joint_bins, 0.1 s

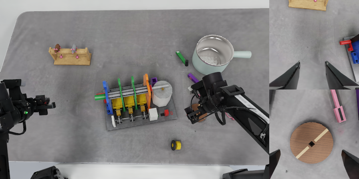R joints 13 86 52 -44 -5 -14, 279 -230 49, 15 8 -99, 47 -88 0, 88. L joints 19 54 58 -57 19 10, 251 332 214, 59 -9 -80, 2 -99 12, 33. Camera -1 2 866, 41 4 -91, 2 -100 -3

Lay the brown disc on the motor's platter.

128 130 127 132 128 128 255 128 128 128 128 128 128 98
